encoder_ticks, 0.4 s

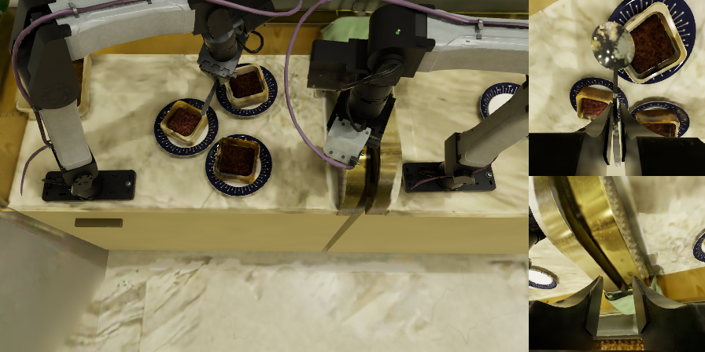R joints 81 86 82 -87 -2 -74, 66 -172 183, -3 -2 -100, 43 90 -3, 39. L joints -61 107 92 -66 -18 -37, 201 100 126, 34 1 -94, -36 -92 -14, 8. Camera -287 16 830, 35 -1 -94, -2 -100 0
2967,3028,2983,1056,2028,1208,39,1354,3262,3094,1298,1849,1629,8

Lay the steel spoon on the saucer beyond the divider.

3045,3138,3071,1071,2077,1191,40,1283,3390,3222,1238,1801,1511,0
